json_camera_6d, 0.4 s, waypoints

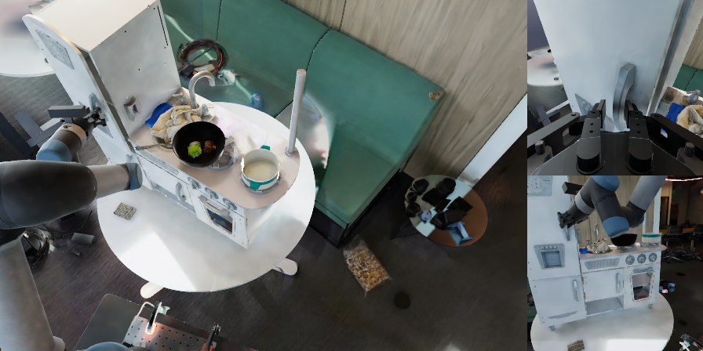R -537 -199 1197, -3 -55 83, 100 -3 2, 26. Camera 1535, 0 -52 -85
{"arm": {"position": [-0.537, -0.199, 1.197], "rotation": [-0.017, -0.834, -0.551, 0.999, -0.032, 0.018], "gripper": 0.026}}

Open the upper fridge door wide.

{"arm": {"position": [-0.559, -0.182, 1.189], "rotation": [-0.005, -0.835, -0.550, 1.000, -0.013, 0.011], "gripper": 0.026}}
